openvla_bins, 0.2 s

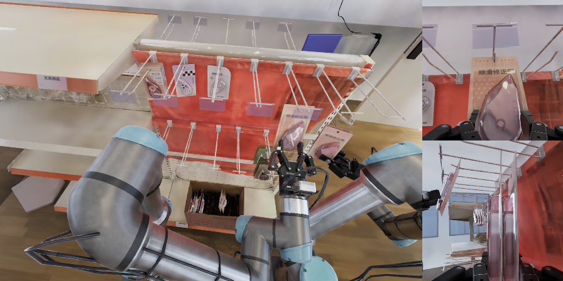R 463 58 743, -87 -48 13, 44 -63 65, 33. L 258 12 586, 13 -90 41, 99 14 -2, 57. Camera 1478, 3 -64 -77

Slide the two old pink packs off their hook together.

128 128 128 128 128 128 58 131 109 148 138 129 127 137
